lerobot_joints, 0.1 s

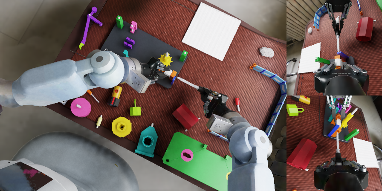R joints -29 28 -26 84 3 8 -33, 518 -271 56, 44 50 -75, 87 -3 49, 18. L joints 30 -79 21 -87 38 32 50, 516 -134 76, 41 -48 -77, -86 6 -50, 21. Camera 266 -169 1118, 13 7 -99, 45 -89 0
{"right_j1.pos": -29.3, "right_j2.pos": 27.9, "right_j3.pos": -25.8, "right_j4.pos": 83.6, "right_j5.pos": 2.6, "right_j6.pos": 7.7, "right_j7.pos": -32.5, "right_grip.pos": 17, "left_j1.pos": 29.9, "left_j2.pos": -78.6, "left_j3.pos": 21.0, "left_j4.pos": -86.9, "left_j5.pos": 38.2, "left_j6.pos": 31.8, "left_j7.pos": 50.4, "left_grip.pos": 20}

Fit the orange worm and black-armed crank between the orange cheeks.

{"right_j1.pos": -29.3, "right_j2.pos": 27.9, "right_j3.pos": -25.8, "right_j4.pos": 83.6, "right_j5.pos": 2.6, "right_j6.pos": 7.7, "right_j7.pos": -32.5, "right_grip.pos": 0, "left_j1.pos": 31.5, "left_j2.pos": -78.8, "left_j3.pos": 19.4, "left_j4.pos": -86.1, "left_j5.pos": 37.2, "left_j6.pos": 29.3, "left_j7.pos": 48.8, "left_grip.pos": 0}
